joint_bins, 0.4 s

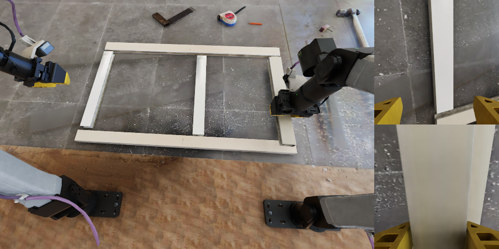R joints 4 95 62 -53 -1 8, 297 -284 72, 6 3 -100, -5 -100 -3, 40. L joints 29 112 94 -72 22 30, 353 440 129, 18 -33 -93, -5 -95 32, 61. Camera 51 1 566, 37 4 -93, 5 -100 -3

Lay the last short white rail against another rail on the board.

158 138 139 126 131 156 55 132 93 96 143 113 133 189
